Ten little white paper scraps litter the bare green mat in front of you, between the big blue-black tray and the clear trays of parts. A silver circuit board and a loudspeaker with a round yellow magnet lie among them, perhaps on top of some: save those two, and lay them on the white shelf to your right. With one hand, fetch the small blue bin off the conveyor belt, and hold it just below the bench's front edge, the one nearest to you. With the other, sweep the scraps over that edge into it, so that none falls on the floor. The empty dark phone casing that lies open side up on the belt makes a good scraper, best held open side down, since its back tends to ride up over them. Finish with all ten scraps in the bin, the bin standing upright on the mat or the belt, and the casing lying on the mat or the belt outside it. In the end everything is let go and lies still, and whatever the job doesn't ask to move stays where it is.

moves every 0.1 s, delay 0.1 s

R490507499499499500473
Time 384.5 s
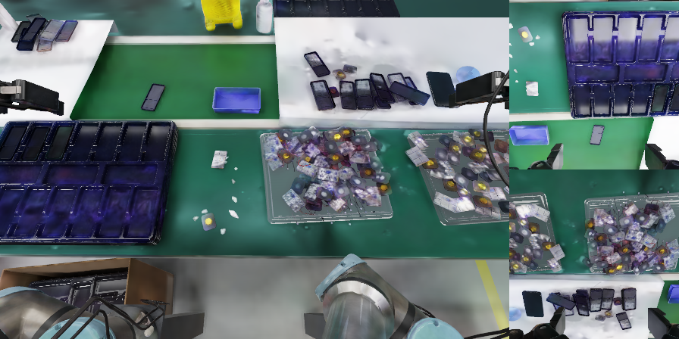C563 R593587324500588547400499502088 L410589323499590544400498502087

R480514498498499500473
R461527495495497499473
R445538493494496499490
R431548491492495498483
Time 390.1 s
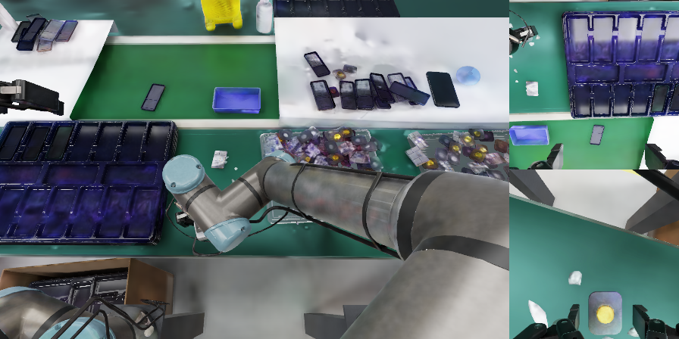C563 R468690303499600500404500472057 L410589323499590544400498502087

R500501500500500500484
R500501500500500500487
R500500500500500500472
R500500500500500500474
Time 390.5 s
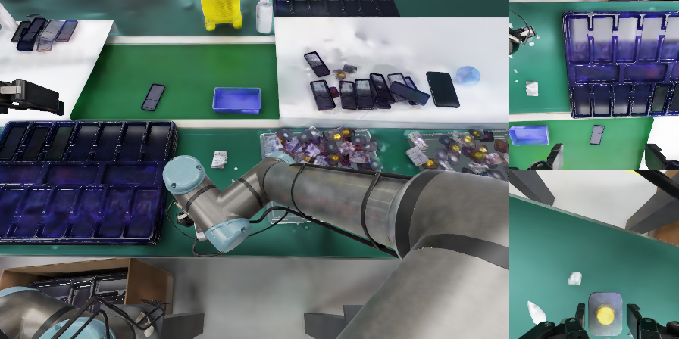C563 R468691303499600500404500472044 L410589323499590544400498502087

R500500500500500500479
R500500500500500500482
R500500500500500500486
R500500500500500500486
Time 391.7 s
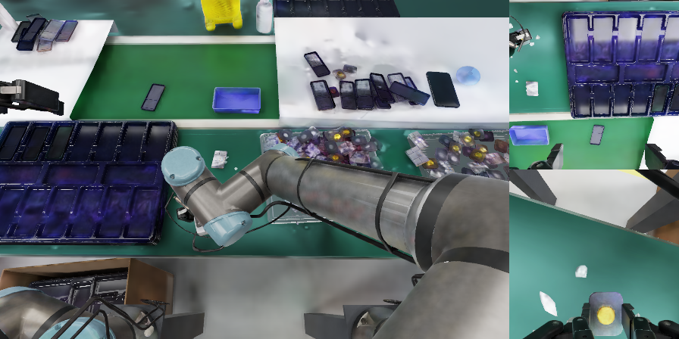C563 R470683308500600500404500472037 L410589323499590544400498502087

R538473584
R542477592
R545480595
R546482597
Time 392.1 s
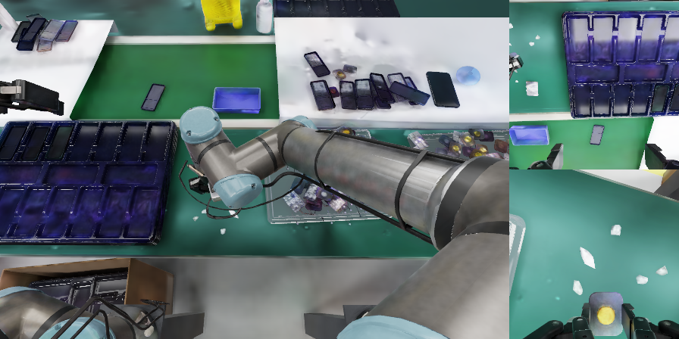C563 R479677328500600500404500472037 L410589323499590544400498502087

R547482597
R547482598
R547482598
R547483598
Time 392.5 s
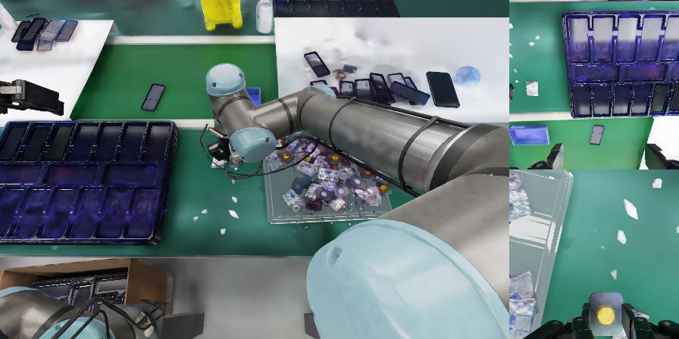C563 R490673351499600500404500472037 L410589323499590544400498502087

R551484596
R555485594
R563487588
R570488583
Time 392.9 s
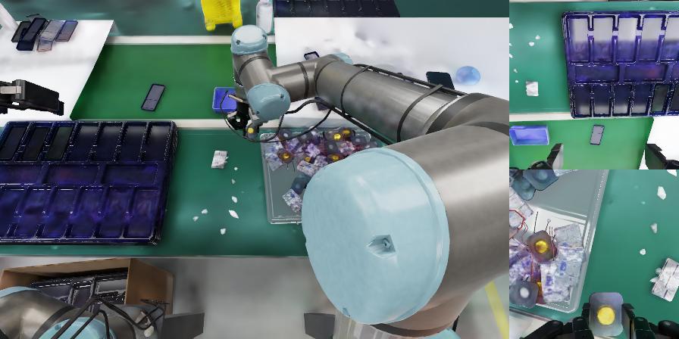C563 R503669374499600500404500472037 L410589323499590544400498502087

R576491576
R581492570
R576500561
R570506553
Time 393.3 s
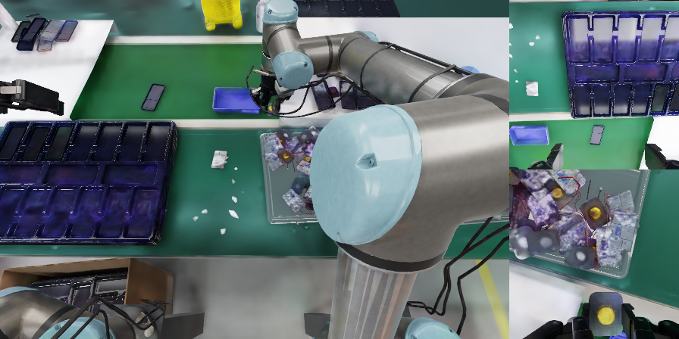C563 R521667392499600500404500472037 L410589323499590544400498502087

R556515541
R544521531
R529524520
R518524513
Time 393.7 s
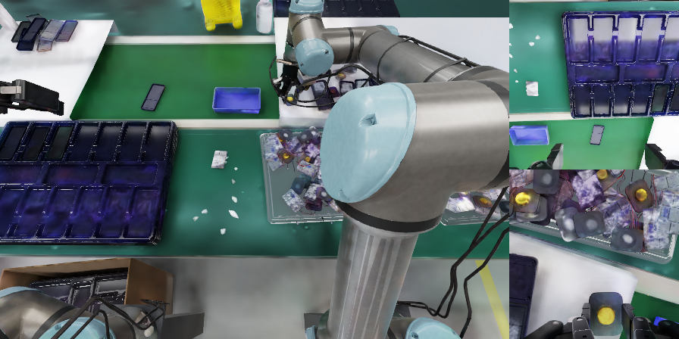C563 R534671402499600500404500472037 L410589323499590544400498502087

R510518507
R505512504
R502507501
R501504501
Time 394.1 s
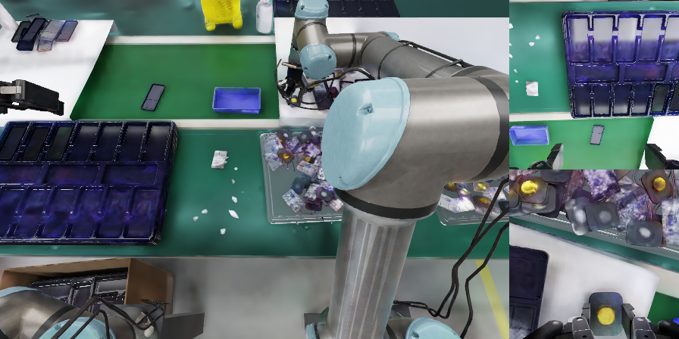C563 R536675403499600500404500472037 L410589323499590544400498502087

hold
hold
hold
hold
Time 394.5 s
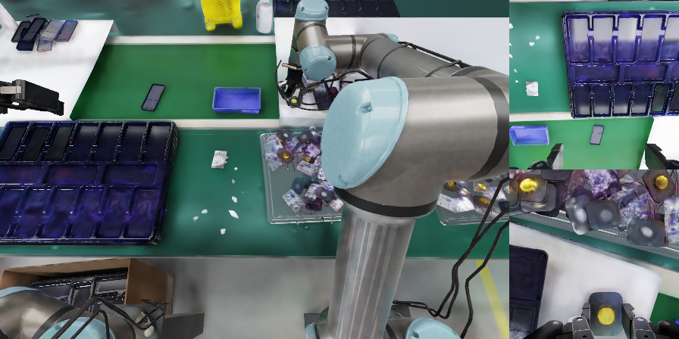C563 R536676403499600500404500472037 L410589323499590544400498502087

hold
hold
R500494500500500500516
R500489500500500500516
R500475499500500500516
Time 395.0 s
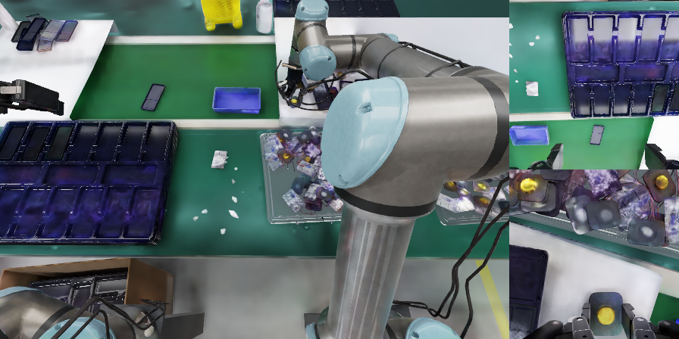C563 R536676403499600500404499472037 L410589323499590544400498502087

R499460499500500500516
R485458488500500500514
R470461477
R450476462500501500500
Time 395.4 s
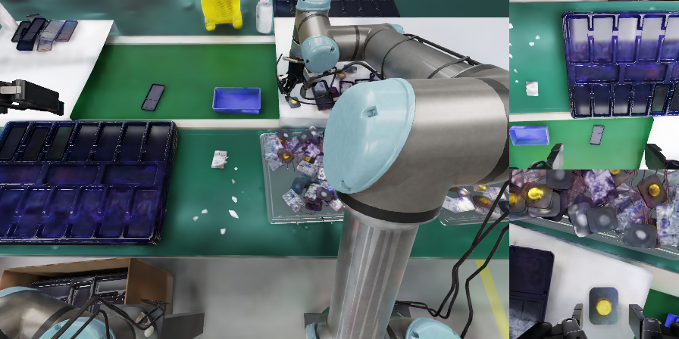C563 R535668402499600500404499472053 L410589323499590544400498502087

R435489451500502500500
R424500442500507500513
R418505438501512500513
R415508436501519500513
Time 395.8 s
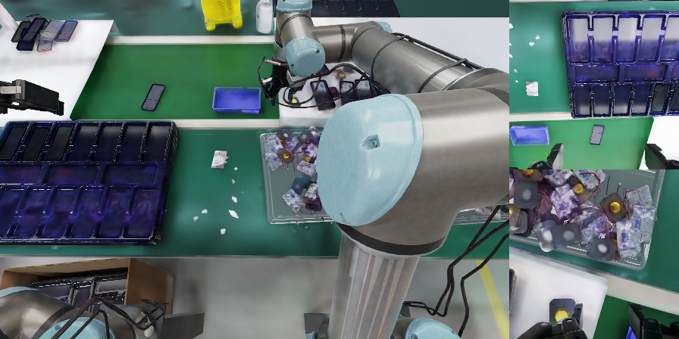C563 R519665391499600500403499475053 L410589323499590544400498502087

R414509435501524500513
R413509435500527500505
R413509435500528500500
R419514439500526500500
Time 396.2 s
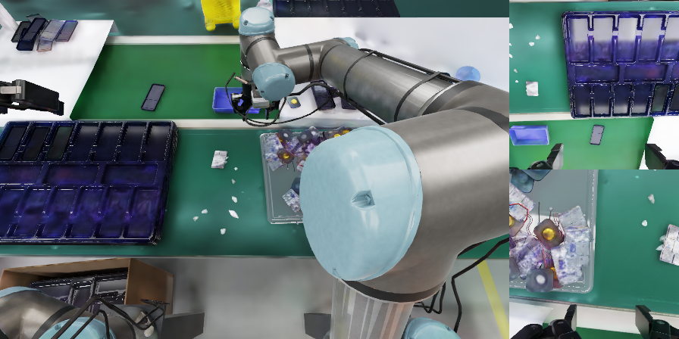C563 R498668375500600500400500495066 L410589323499590544400498502087

R424519443500523500500
R437527453500516500500
R449535461500511500500
R462536470500506499500
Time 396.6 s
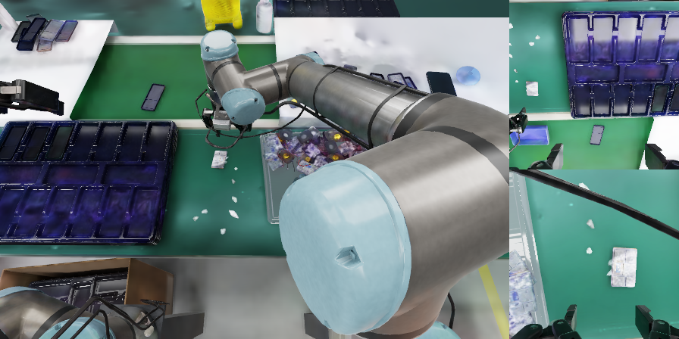C563 R480673363500600500401500513066 L410589323499590544400498502087

R472533477500503499500
R482523485
R489515491
R494508495
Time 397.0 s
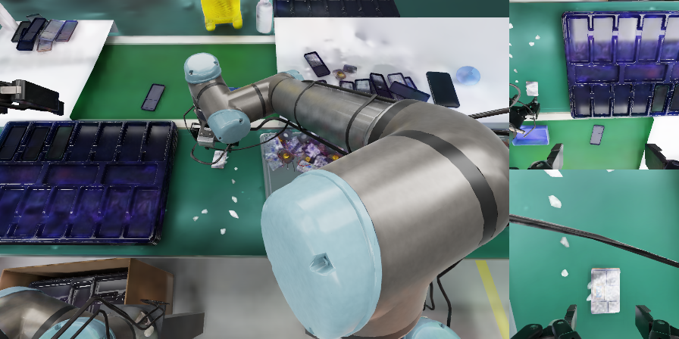C563 R474680358500600500401500515066 L410589323499590544400498502087

R497505497
R499503498
R500502498
hold
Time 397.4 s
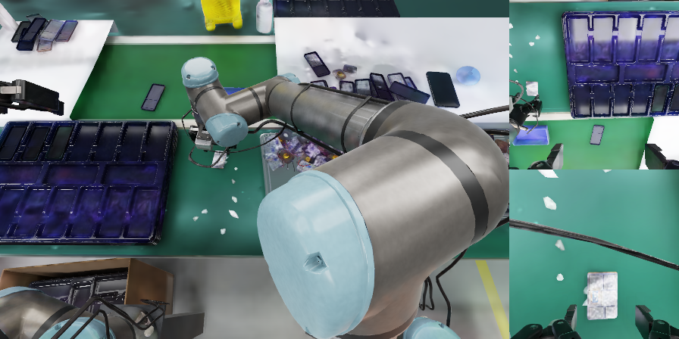C563 R473681357500600500401500515066 L410589323499590544400498502087

hold
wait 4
R500509498
R499519495
R499525493
